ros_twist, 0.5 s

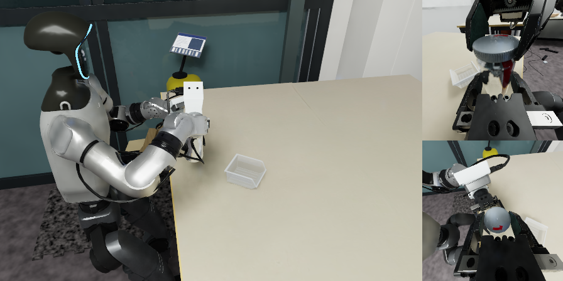R 292 1 178, 10 85 -51, 99 -13 -3, 49. L 293 -9 113, 32 -93 -19, -95 -32 0, 52. Camera 184 -802 689, 16 80 -57, 98 -19 0

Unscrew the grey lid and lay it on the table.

right_twist: {linear: {x: -0.002, y: 0.000, z: 0.002}, angular: {x: 0.00, y: 0.01, z: 0.48}}
right_gripper: {position: 0.008}
left_twist: {linear: {x: -0.004, y: 0.000, z: -0.002}, angular: {x: -0.01, y: 0.01, z: -0.71}}
left_gripper: {position: 0.012}
